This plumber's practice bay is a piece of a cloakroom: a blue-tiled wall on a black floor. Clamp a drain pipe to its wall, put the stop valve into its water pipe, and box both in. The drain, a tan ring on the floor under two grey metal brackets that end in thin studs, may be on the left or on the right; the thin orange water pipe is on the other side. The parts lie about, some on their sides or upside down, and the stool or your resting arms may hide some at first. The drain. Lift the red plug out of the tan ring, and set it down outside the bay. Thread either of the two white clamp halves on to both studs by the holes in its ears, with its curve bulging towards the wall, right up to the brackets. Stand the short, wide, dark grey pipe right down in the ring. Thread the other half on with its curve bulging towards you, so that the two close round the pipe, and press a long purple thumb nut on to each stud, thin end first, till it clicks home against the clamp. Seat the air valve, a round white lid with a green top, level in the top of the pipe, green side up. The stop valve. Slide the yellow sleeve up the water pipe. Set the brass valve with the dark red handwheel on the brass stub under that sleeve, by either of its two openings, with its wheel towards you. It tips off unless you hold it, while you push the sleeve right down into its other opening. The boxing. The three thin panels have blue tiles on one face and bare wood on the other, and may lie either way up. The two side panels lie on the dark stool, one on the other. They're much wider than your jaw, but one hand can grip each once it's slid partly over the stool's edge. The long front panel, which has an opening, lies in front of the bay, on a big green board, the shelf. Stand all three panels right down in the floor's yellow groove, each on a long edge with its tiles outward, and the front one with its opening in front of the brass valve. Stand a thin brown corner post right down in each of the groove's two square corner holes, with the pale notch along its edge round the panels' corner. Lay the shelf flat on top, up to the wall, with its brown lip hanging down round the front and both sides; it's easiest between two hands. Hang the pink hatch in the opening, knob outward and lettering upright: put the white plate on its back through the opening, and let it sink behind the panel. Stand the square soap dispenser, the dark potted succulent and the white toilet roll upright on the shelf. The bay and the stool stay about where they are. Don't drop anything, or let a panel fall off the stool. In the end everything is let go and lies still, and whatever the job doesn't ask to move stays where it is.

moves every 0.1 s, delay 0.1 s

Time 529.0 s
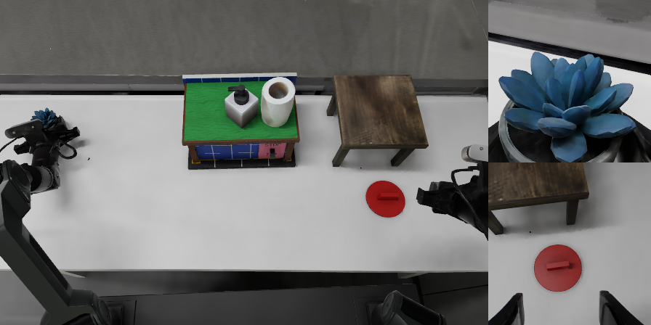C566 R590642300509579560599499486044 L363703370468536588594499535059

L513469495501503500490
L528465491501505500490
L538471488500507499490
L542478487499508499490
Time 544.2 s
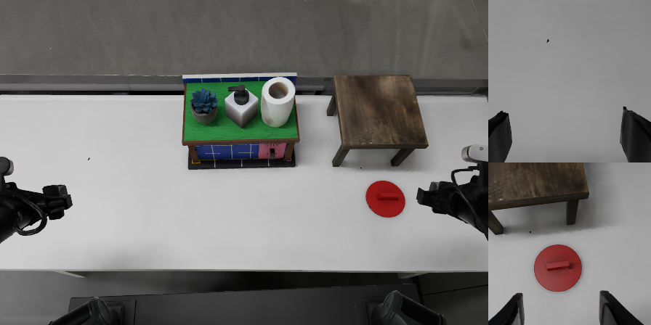C566 R590642300509579560599499486044 L408642297491581558599500515071

hold
hold
hold
hold
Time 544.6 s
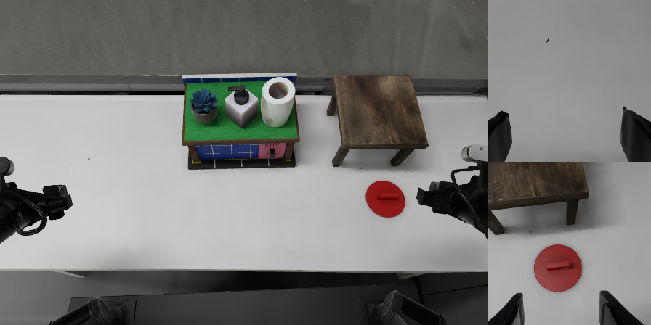C566 R590642300509579560599499486044 L408642297491581558599500515071

done
